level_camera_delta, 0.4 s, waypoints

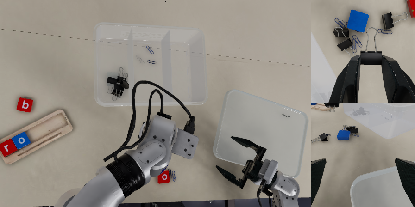R 355 645 -51, -84 20 51, 52 -1 85, 82. L 157 625 -10, 24 97 -9, -35 0 -94, 24. Camera 700, 25 96 11, 97 -25 0

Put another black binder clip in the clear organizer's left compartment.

R500500500 L478481520500454491476
